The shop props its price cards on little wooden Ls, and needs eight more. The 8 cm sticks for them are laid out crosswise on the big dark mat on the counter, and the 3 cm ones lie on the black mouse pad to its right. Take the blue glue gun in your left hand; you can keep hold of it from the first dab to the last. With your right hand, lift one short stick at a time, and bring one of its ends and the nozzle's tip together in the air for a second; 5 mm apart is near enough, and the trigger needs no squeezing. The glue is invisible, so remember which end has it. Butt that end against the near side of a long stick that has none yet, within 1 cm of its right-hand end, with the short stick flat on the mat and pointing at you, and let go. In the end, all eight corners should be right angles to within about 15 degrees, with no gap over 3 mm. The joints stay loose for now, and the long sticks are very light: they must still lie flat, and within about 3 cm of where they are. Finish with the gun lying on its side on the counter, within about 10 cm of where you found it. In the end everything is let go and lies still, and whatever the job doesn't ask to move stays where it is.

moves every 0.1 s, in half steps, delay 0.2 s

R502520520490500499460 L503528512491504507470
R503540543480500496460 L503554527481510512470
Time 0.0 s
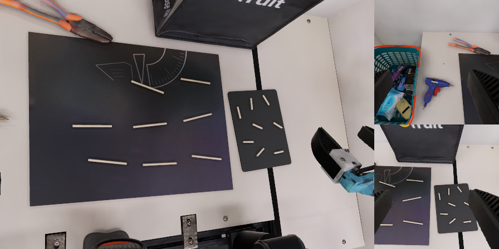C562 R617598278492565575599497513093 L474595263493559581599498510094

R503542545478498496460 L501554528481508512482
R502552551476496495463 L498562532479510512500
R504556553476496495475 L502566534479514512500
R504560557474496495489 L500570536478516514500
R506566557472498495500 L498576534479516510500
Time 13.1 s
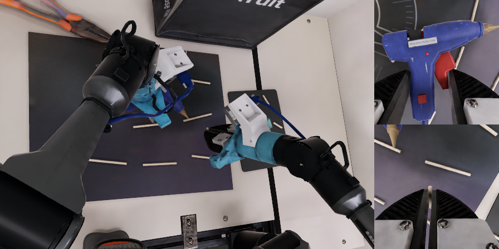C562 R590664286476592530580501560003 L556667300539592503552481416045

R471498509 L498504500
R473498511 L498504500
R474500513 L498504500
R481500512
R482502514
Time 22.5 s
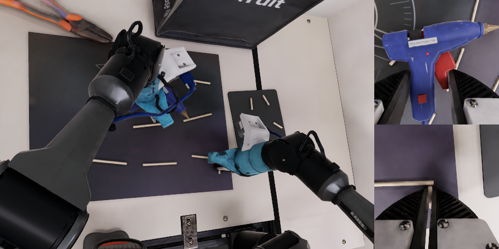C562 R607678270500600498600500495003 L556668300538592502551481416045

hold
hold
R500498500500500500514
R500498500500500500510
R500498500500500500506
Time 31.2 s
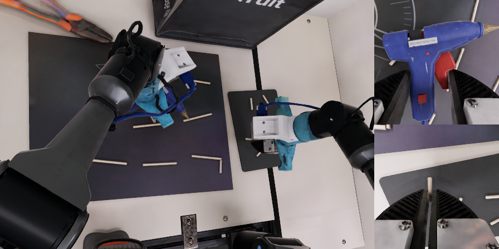C562 R625669286496600501504499600003 L556668300538592502551481416045

R440498497510546521498
R442496500510546519498
R442496500510546519498
R442496500508546519498
R442496500508548521498
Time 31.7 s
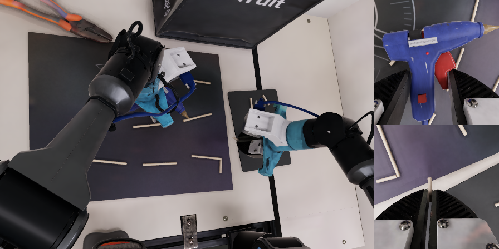C562 R614668285486599509534497594003 L556668300538592502551481416045

R444494500510548521498
R443494502510548519498
R443494502510548519498
R445494502510548519498
R445494502510548521498
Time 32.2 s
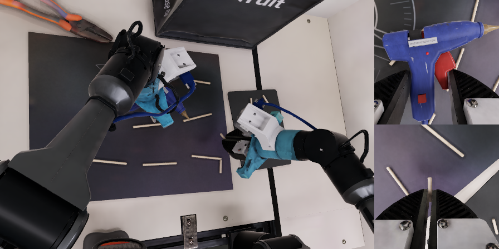C562 R603666284479596520561497579003 L556668300538592502551481416045

R439494505508540519498
R439492507507532513498
R451494509507524509498
R460496514506514505498
R466496518506508503498
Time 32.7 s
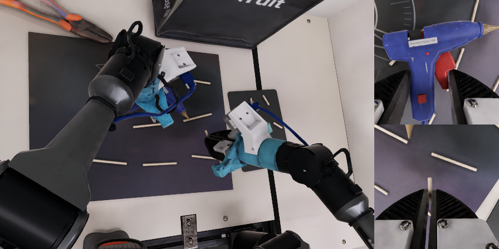C562 R591665283475593529579502562003 L556668300538592502551481416045

R468496521
R472500519
R474502517
R478502516
R480502518
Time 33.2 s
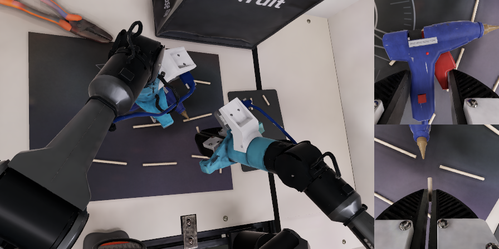C562 R586664285476592531581501559003 L556668300538592502551481416045

R482502520
R482502520
R486502517
R489502513
R493504511
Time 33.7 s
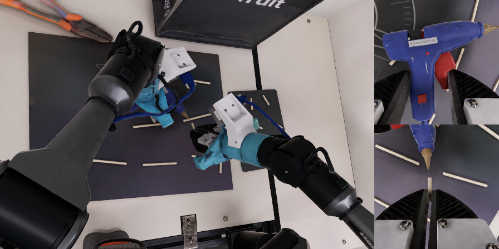C562 R583664287476592531581501559003 L556668300538592502551481416045

R493504509
R493502509
R493502509
R495502508
R497502506
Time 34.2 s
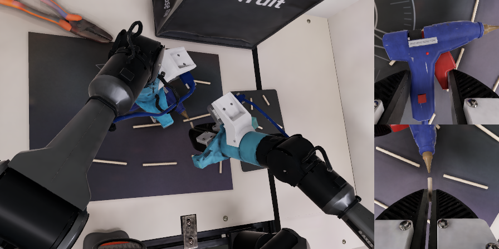C562 R582664287476592531581501559003 L556668300538592502551481416045

hold
hold
hold
hold
hold
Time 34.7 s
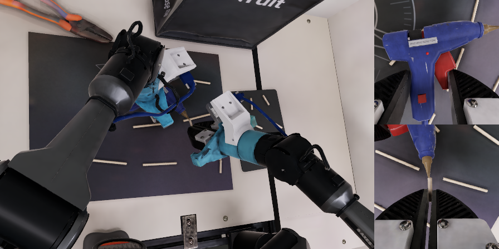C562 R582664288476592532581501559003 L556668300538592502551481416045

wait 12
R521500492496502500498
R542500487494506499498
R559506494487516494498
R566508499479528494498
R567508511475534493498
R566510521473536493498
R559514535473538493498
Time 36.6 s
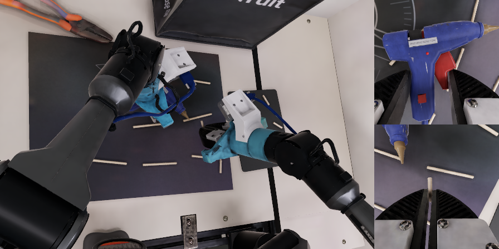C562 R592665289483595527587502549003 L556668300538592502551481416045

R550516542473538493498
R530516552473538491498
R516516556473536491498
R506516557471538491498
R502514555473536491498
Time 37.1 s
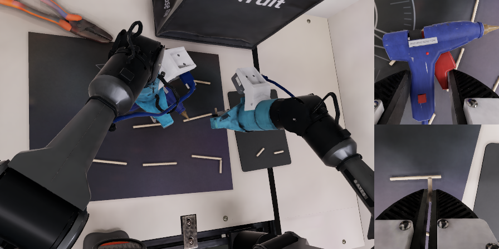C562 R600668300493599513597504524003 L556668300538592502551481416045

R504510533479526494498
R505512525485520494498
R506516519486516496498
R504518523488514497498
R504516517490512497498
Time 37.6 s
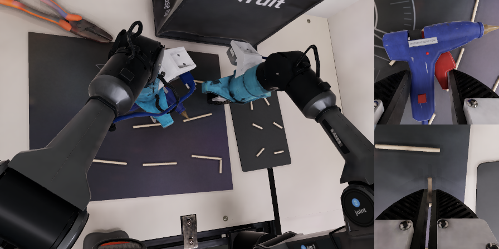C562 R598672310498600502600502507003 L556668300538592502551481416045

R505510509492508497498
R506508505494504497498
R508510503
R508512503
R508512503
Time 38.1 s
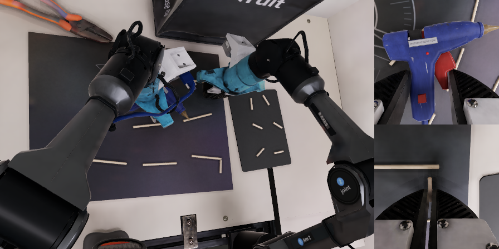C562 R598675314499600499600501503003 L556668300538592502551481416045

R508512505
R508508503
R506502501
R506498503
R506498503
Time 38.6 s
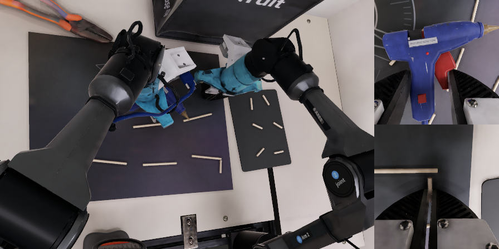C562 R599678314500600497600500502003 L556668300538592502551481416045

R506498501
R506498501
R504498500
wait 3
R502500502
R503500506
R503500508
R501502506
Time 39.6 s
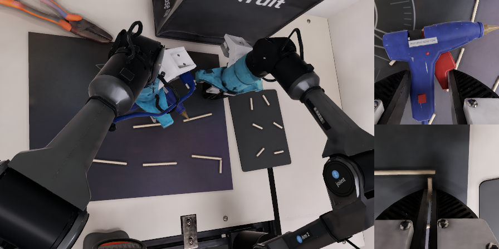C562 R599677315500600498600500502003 L556668300538592502551481416045

hold
hold
hold
hold
R500502498498500500514
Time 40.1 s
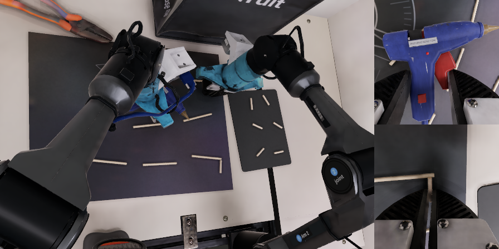C562 R599678316500600498600500501003 L556668300538592502551481416045

R500500498498500500510
R500500498498500500506
hold
hold
hold
R504478498500500500512
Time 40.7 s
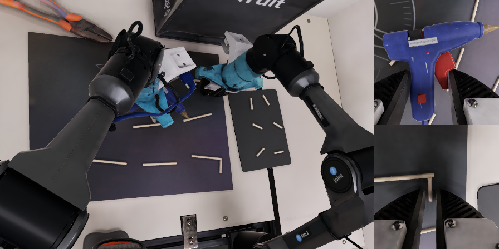C562 R599678316500600497600500501012 L556668300538592502551481416045

R508456499500500500512
R535456494502498500507
R562458489
R566470489
R572482482500496500500
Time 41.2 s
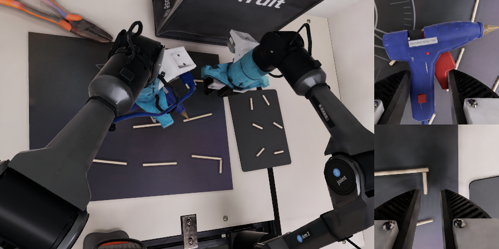C562 R604673316500600497600500502023 L556668300538592502551481416045

R577488478500494500500
R573490480500492500500
R566490481502494500500
R556490486502494500500
R547490489
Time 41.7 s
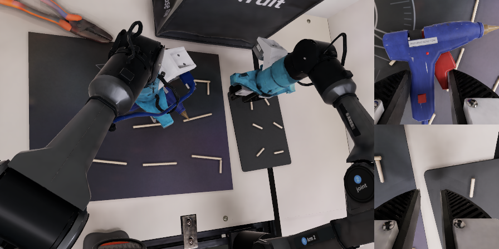C562 R619671313499600497600501505023 L556668300538592502551481416045

R537492490
R527492493
R523492492
R519494494
R519494494
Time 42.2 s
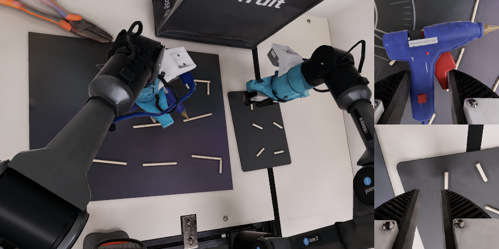C562 R627670311499600497600501506023 L556668300538592502551481416045

R517494494
R517494494
R515492496
R510494497
R504494498
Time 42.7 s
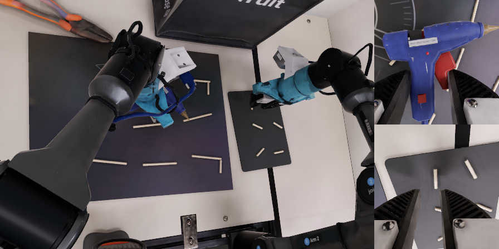C562 R631670310499600496600501506023 L556668300538592502551481416045

R500494498
R498494498
R500494498
R500494498
R500496500
hold
